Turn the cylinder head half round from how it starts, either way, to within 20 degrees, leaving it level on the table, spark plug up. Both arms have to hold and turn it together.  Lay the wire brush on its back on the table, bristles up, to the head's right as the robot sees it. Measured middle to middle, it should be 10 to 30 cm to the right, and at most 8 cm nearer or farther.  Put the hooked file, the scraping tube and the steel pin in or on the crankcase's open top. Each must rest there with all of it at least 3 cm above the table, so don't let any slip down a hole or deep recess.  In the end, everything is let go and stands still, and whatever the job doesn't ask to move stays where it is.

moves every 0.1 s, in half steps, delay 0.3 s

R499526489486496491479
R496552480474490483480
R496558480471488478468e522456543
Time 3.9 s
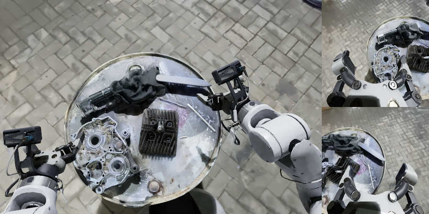C573 R542649314464556574590499544121e617659234 L430645274488558581599499515121e420657164

R496556480471490478478e532438550
R504556482472490476467
R502558482470490475477
R502558482470490475467e519420557
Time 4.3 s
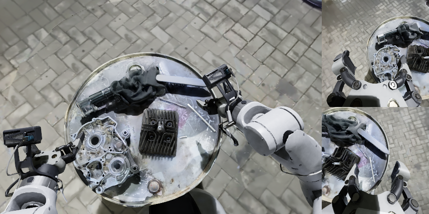C573 R540659309466572560586499551090e619654239 L430645274488558581599499515121e420657164

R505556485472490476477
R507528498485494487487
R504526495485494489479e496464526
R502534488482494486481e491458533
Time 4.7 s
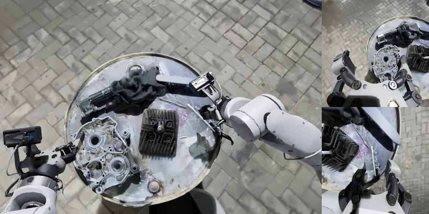C573 R539672304475589539581498558050e623641249 L430645274488558581599499515121e420657164

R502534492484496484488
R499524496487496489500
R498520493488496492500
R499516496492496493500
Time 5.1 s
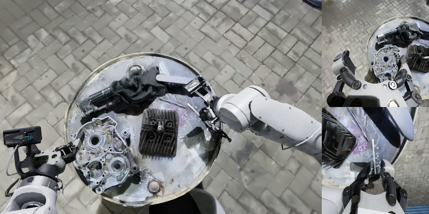C573 R540680301484595525578497562025e621633255 L430645274488558581599499515121e420657164

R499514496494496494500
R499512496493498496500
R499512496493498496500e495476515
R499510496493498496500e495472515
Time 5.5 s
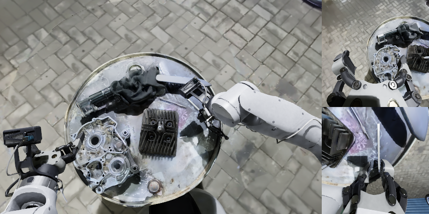C573 R539683300487598518576498565025e619630259 L430645274488558581599499515121e420657164

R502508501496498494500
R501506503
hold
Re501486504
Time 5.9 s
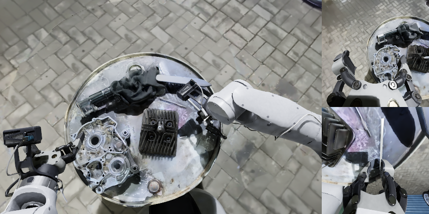C573 R539686299490599513575499566025e617627261 L430645274488558581599499515121e420657164

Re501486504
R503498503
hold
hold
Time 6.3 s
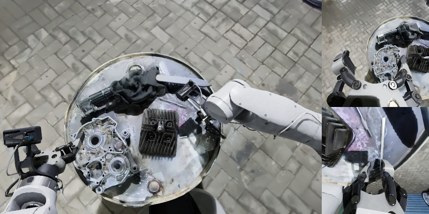C573 R539686299491599512575499567025e617626262 L430645274488558581599499515121e420657164

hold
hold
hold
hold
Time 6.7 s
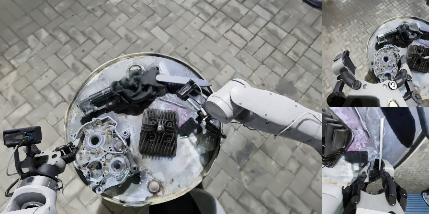C573 R539686299491599512575499566025e617625262 L430645274488558581599499515121e420657164

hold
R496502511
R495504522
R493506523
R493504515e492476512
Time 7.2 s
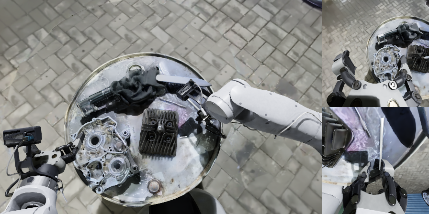C573 R539686299491599512575499566025e617625262 L430645274488558581599499515121e420657164

R494504511e494468513
R501500517
R499500516
R496502511
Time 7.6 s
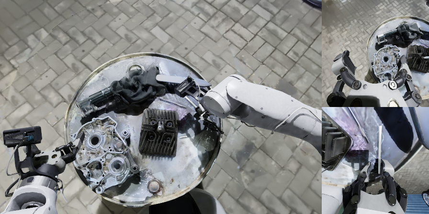C573 R538688302490599511575500566025e615624263 L430645274488558581599499515121e420657164

R494502511e491478510
R496502511e492474512
R501498511
hold
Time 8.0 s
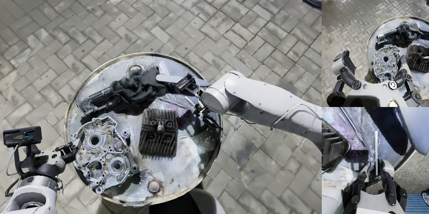C573 R537688305490599511575500566025e614621265 L430645274488558581599499515121e420657164

hold
hold
hold
hold
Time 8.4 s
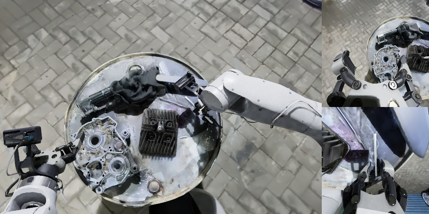C573 R538688306491599512575499566025e614618266 L430645274488558581599499515121e420657164

R500506500
R500512500
R501514498
R501516496e496488505
R501514498e496484505
R503506503
R501504503
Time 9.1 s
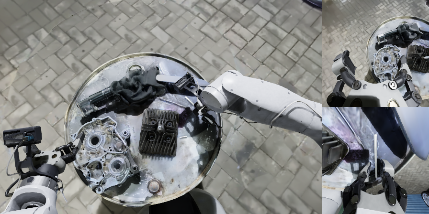C573 R537690306490599512575499566025e613618266 L430645274488558581599499515121e420657164

R500506500
R501508498
R501510498
R501512498e494488504
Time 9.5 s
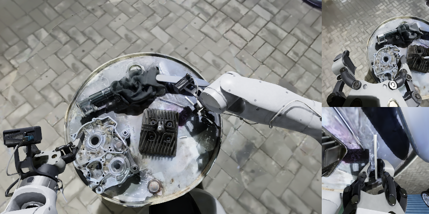C573 R537691307491599512575499566025e613617266 L430645274488558581599499515121e420657164

R501510498e494486504
R500500500500500500500
R500500500
hold
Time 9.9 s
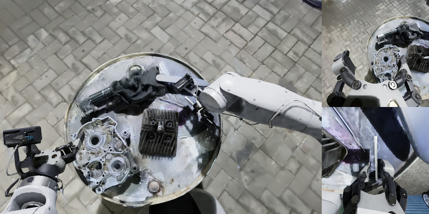C573 R537692307490599513575499566025e613616267 L430645274488558581599499515121e420657164

hold
R500502500500500500491
R500504500500500500491
R501504498500500500478
R501502498500500500483
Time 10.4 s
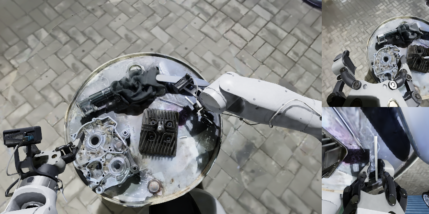C573 R537692307490599513575499566023e613615267 L430645274488558581599499515121e420657164

R501502498500500500493
R501502498500500500495
R501502498500500500495
R501502498500500500495
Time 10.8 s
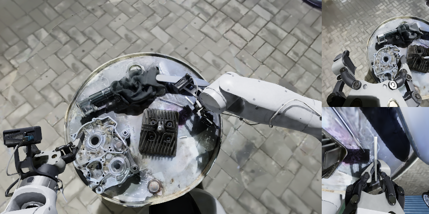C573 R537692307490599513575499566005e613615267 L430645274488558581599499515121e420657164

R501488498
R501474498
R499434502
R498402506
R495380509
R497374509
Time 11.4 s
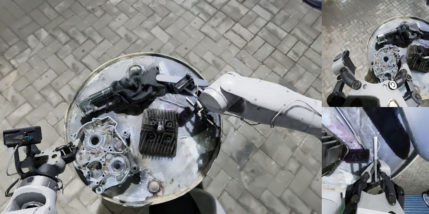C573 R537689306490599512575499566005e613613267 L430645274488558581599499515121e420657164

R497420509e500456500
R496468507e500474500
R501496503
R499494502
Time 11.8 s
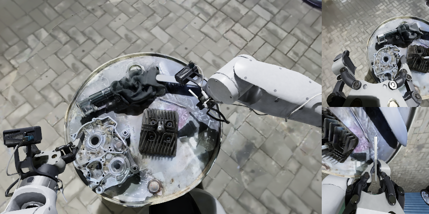C573 R537667307489599512575500566005e614606267 L430645274488558581599499515121e420657164

R497494501
R497496501
hold
hold
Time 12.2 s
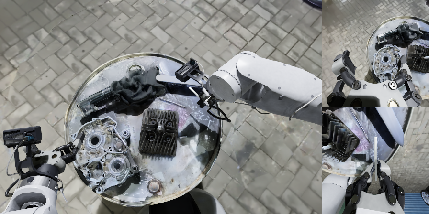C573 R537667307490599512575499566005e614604267 L430645274488558581599499515121e420657164

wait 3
R474492489500490500495 L490506484492500499486
R447484476499480502495 L481512468485498499486
R434478470501474503495 L475510462483498501490e453456476
R434484470501474503495e461472517 L477512461483498501485e444446471
R432492469501474503495e457468515 L473510462482498503486
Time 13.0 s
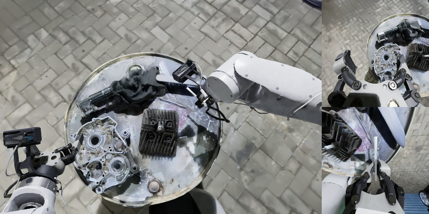C573 R533666305489599512572500569005e612603268 L429646272488561578599500516112e419656163

R437496475502474501495 L476512463483500501492
R435498472501474503495 L476512465483498501485e464452475
R433500472501476503495 L475514462481498500485e455434470
R432502469501476503495e450482511 L471514461480498502491
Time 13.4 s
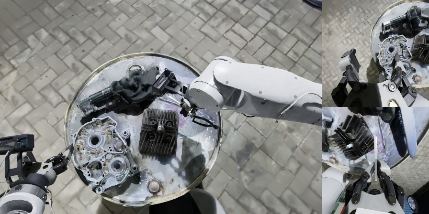C573 R518663298484598510556501583005e603599271 L424649263488572569599502516094e410646158

R430502469501474503495e446480510 L473512462480496502485
R435500472502474501495 L476512463483498501487e471440472
R433500472501476503495 L474512464483498501492
R432500471501476503495 L473514462481498500484
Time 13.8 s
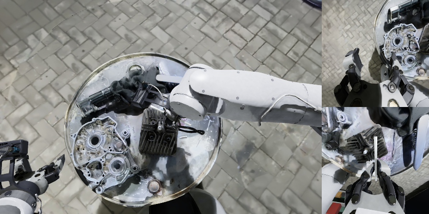C573 R506663293481598508542501591005e595597273 L420651256487579560598503517077e404638154

R432502469499474502495 L475514462481498500485e483444475
R432502471499474502495 L473514462480498502491e483440475
R432502471501476504495e440488497 L471514459480498502500
R430502469501476504495e439486495 L473514460481498500500
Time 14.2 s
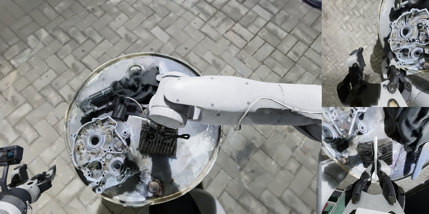C573 R491663286478597504522501598005e582595275 L415654248487587547598505517054e400627149

R435502472502476501495 L475514460481498500500e492450480
R432500471501476503495 L475514460481498500500e493448483
R432502469501474503495 L475514462483498501500
R432502469501474503495 L476514463483498501500
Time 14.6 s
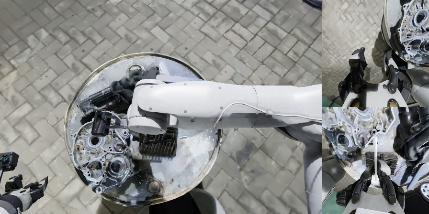C573 R478663280475597500504501600005e571594274 L410656240487593535598508517053e398618145

R430504469501476503495 L477514461481498500500e497456491
R430504469501476503495 L474514458479498499500
R434504470501476503495 L475516460481498500500
R439520474499478502495 L485510476487498500500
